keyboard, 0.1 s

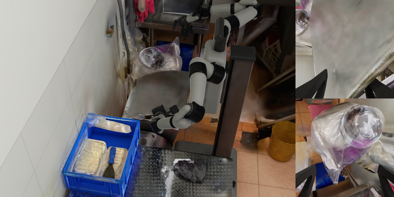R 199 1330 2008, -41 91 7, -89 -42 16, 89. L 86 1536 1518, 17 49 86, 46 73 -50, 52. Base. Camera 1627, 0 69 73, 100 0 0

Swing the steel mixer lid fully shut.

L> d4 f8 s1 j1 x1
